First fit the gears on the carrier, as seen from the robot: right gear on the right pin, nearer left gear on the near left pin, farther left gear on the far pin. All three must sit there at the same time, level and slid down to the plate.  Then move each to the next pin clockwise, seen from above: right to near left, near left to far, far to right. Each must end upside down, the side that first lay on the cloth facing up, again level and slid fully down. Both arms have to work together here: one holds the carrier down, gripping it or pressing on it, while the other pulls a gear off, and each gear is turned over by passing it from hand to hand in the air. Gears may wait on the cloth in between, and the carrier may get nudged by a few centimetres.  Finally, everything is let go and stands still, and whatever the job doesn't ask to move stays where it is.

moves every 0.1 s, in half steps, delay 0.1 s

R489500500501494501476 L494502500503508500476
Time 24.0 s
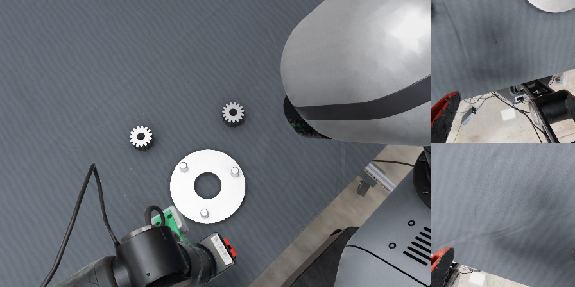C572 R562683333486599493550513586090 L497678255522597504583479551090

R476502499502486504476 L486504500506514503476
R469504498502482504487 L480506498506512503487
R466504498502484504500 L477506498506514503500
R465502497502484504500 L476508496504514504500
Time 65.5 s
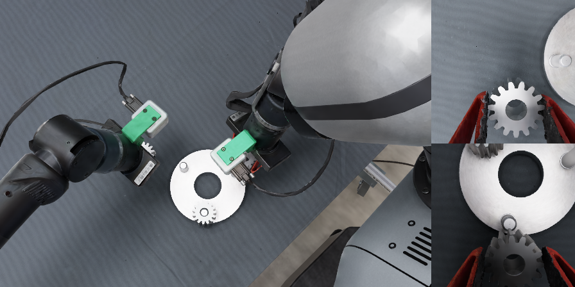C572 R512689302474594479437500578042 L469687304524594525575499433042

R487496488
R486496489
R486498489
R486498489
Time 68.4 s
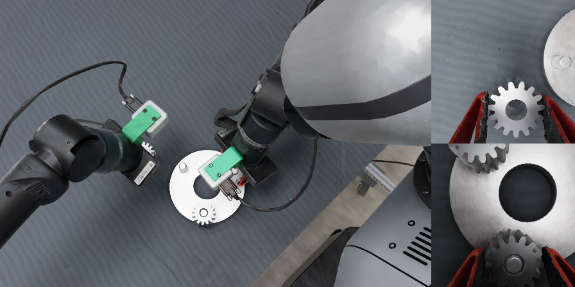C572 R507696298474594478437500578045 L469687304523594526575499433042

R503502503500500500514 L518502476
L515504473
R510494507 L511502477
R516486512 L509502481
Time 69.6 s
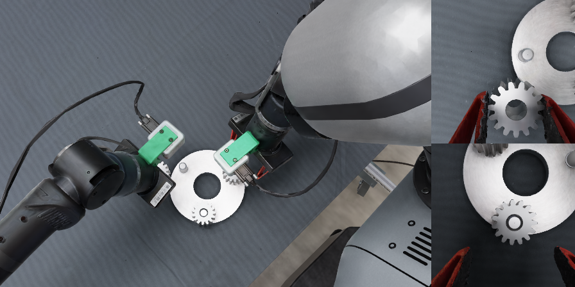C572 R513689302473593477437500577061 L475687296524594525574499433042

R510490512 L501502493
R509490511 L503502494
R510488510 L504502496
R510488510 L506502494
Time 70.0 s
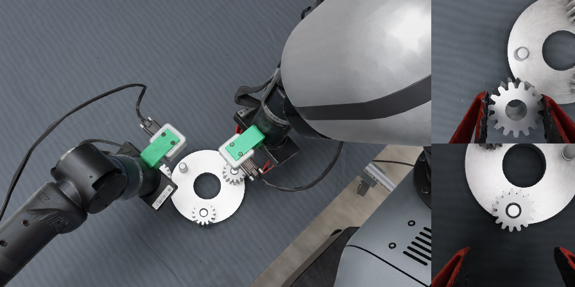C572 R515687304473594477437500577061 L476687295524594525574499433042

R510490510 L506502494
R507490510 L504502496
R506490508 L504502496
R506492508 L504502496
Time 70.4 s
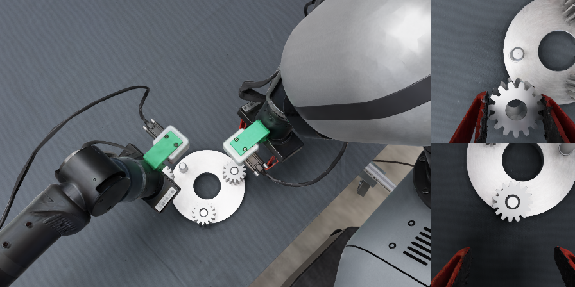C572 R516685305473594477437500577061 L477688294524594525574499433042

R507492507 L503502497
R507494507 L503500497
R506494506 L503500497
R504496504
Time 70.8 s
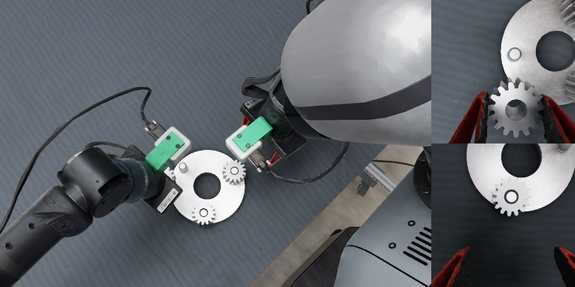C572 R517684306473594478437500577061 L478688294524594525575499433042

R502496504 L500502500
L501504501
L503504503
L504504504
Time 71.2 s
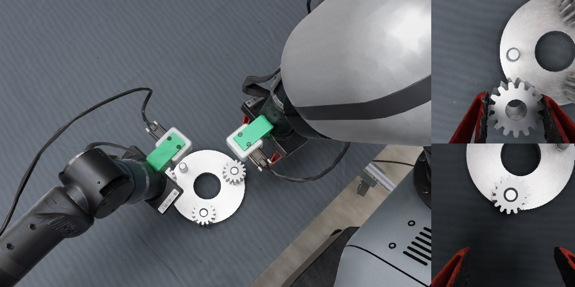C572 R518684307473594478437500577061 L478688294523594525575499433042

L504504507
L507504507
L506504506
L506504506
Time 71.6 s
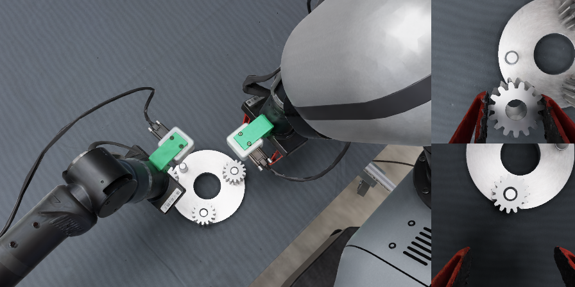C572 R518684307473594478437500578061 L479688294524594525574499433042

L504504507
L503502506
L502502504
hold
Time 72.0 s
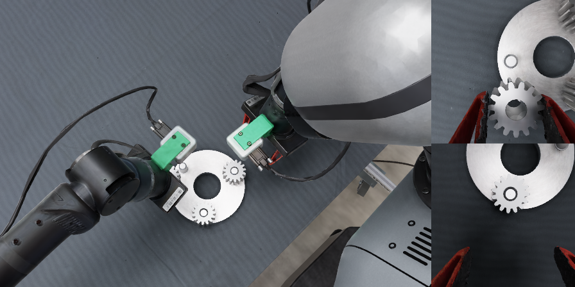C572 R518684307473594478437500578061 L480689295524594525574499433042

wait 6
L504500507
L510502512
L515502517
L517502517
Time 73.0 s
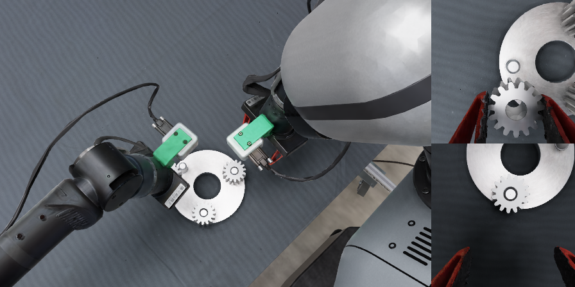C572 R518684307473594478437500578061 L480689296523594525575499434042

L515502517
L515500517
L515500517
L515502517
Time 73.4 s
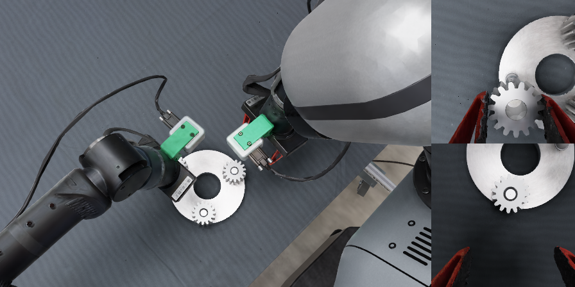C572 R518684307473594478437500578061 L483690299523594525575499434042

L513504515
L510508510
L507512504
L504514501
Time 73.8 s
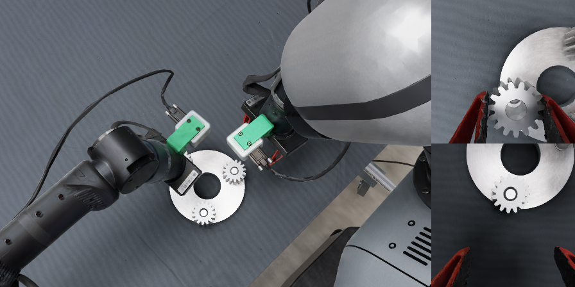C572 R518684307473594478437500578061 L485691302523594526575500433042

L503510500
L501508501
L501510501
L501510501
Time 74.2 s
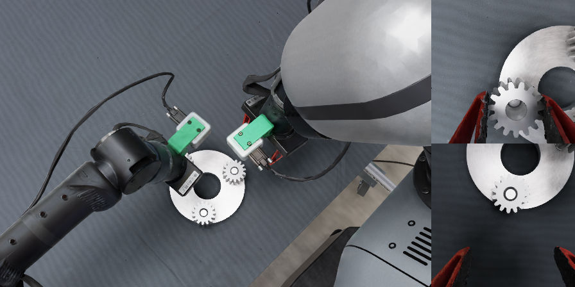C572 R518684307473594478437500578061 L485693302523594525575499434042

L503508500
L501508501
L501508501
L501506501
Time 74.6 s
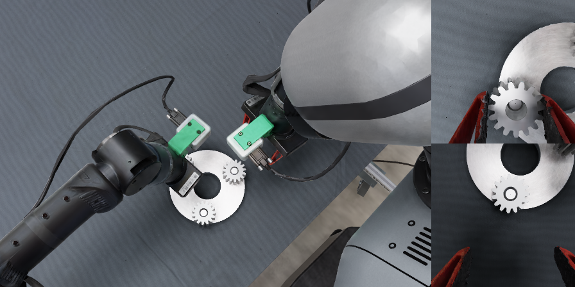C572 R518684307473594478437500578061 L485695302523594525575499434042

L501506501
L501506501
L501506501
L501504501
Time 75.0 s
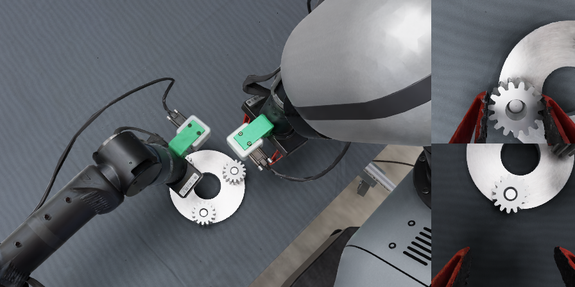C572 R518684307473594478437500578061 L485696302523594525575499434042

L503506503
L503506503
L501506501
L501506501
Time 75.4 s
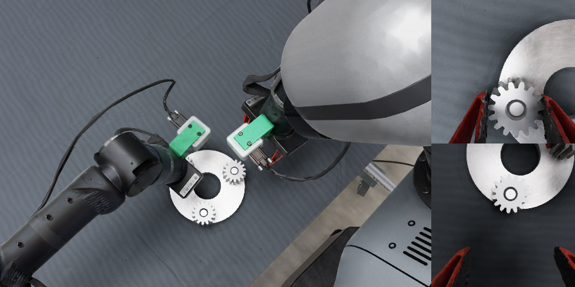C572 R518684307473594478437500578061 L485697302523594525575499434042

L501506501
L501504501
L500504503
L499502504
L500502503
L499502504
L499502504
hold
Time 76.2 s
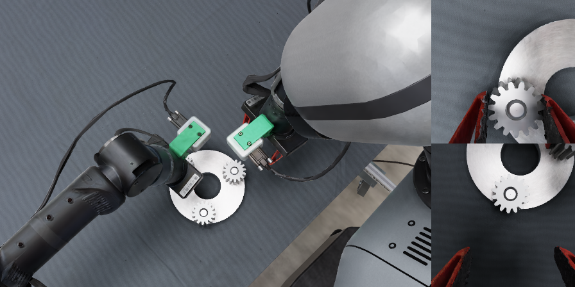C572 R518684307473594478437500578061 L485697302523594525575499433042

hold
hold
L499502501500500503521
L499502501500500503521
L501502499500500500514
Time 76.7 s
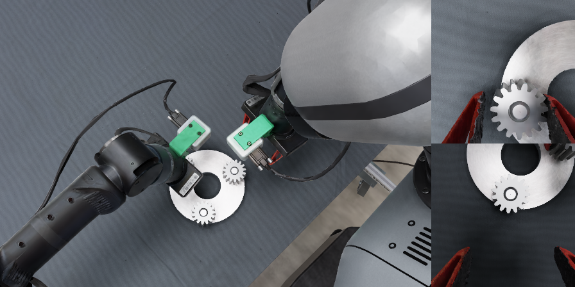C572 R518684307473594478437500578061 L485698302523594526575500433048

L500502494
L500500494
L498500496
hold
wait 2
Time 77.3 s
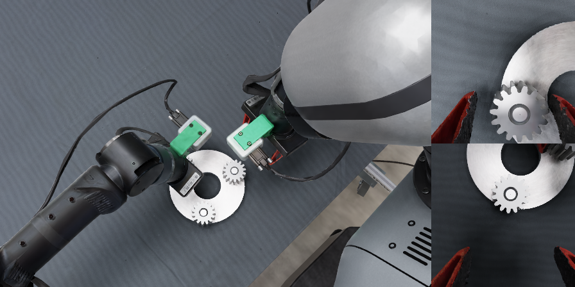C572 R518684307473594478437500578061 L485698303523594526574501433062

L497472494
L493446490
L487436493501500501460
L483442495500500503460
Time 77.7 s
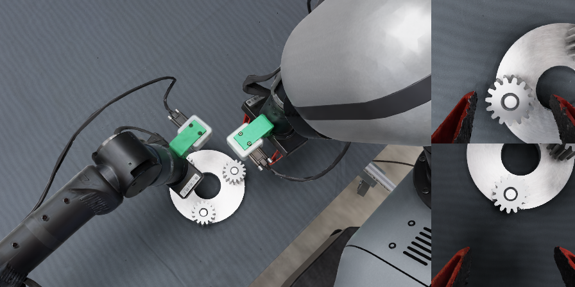C572 R518684307473594478437500578062 L485693301524594525574499433055

L489466497500500503460
L493486502501500501472
L499496501501500501486
L500498500
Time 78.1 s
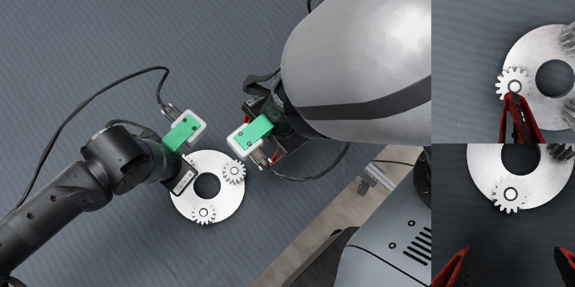C572 R518684307473594478437500578062 L483687301523594526575500433000

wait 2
L501500499500500497500
L507506493504502490500
L514514483508506480500
L516524471511506474500
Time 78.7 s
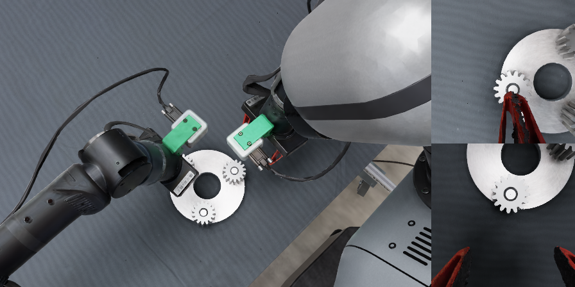C572 R518684307473594478437500578062 L485687300527592528573499431000

L512526464513502471500
L506524462518498470500
L496520460522494471500
L486516459522490477500
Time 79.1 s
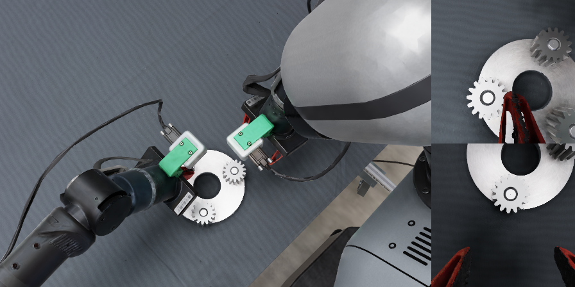C572 R518684307473594478437500578062 L489689296546579539569496427000

L476514461521488484500
L472510465520488488500
L475508471514488491500
L481508479507490496500
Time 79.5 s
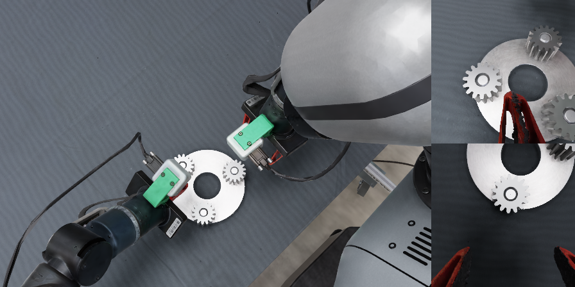C572 R518684307473594478437500578062 L486690291552566555572500431000

L490506488
L496504496
hold
hold
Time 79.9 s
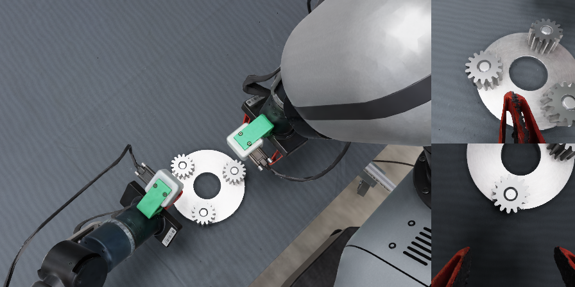C572 R518684307473594478437500578062 L484690289551564557574500433000

hold
R493508493500500500505 L500508500
R487514488500500500505 L500514500
R484520485 L503516500
R483520481 L503516500
R481520482 L506516503
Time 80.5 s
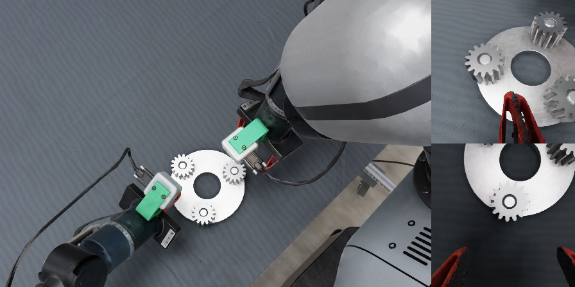C572 R516686306473594478437500578066 L483693288550564558575501434000

R483520483 L506514503
R490514488 L506510503
R491512489 L506508503
R488514492 L504510501
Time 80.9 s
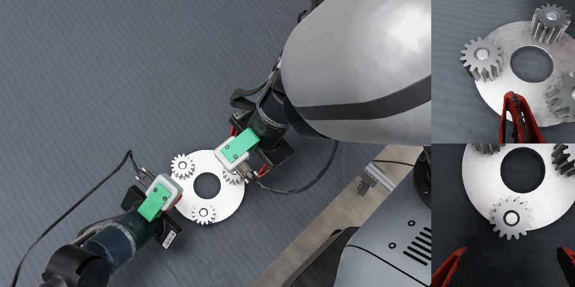C572 R513688303473594478437500578066 L484695288550564557575500434000

R488516489 L506510503
R490514488 L503510503
R491512489 L504508504
R491512492 L504508504
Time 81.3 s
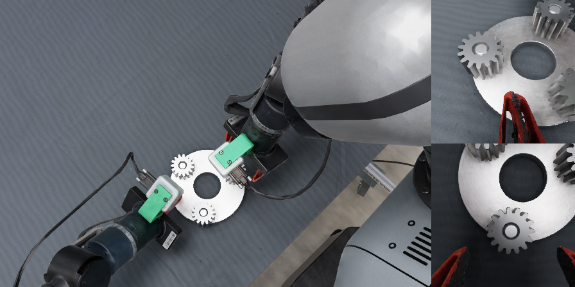C572 R511691302473594478437500578066 L483697288550565558575501434000

R491510492 L506506503
R496508493 L506504503
R496508493 L506504503
R494510494 L504504504
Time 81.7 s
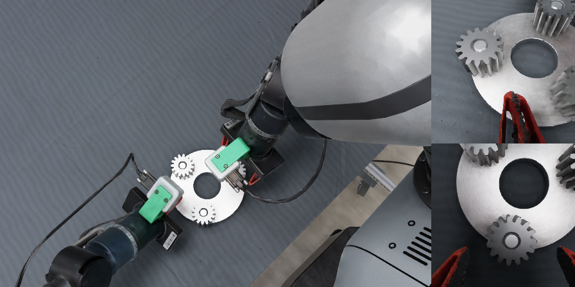C572 R509692301473594478437500578066 L484698288550565558575501434000

R494510494 L503504503
R496508493 L503504503
R497508494 L504504501
R497508494 L504506501
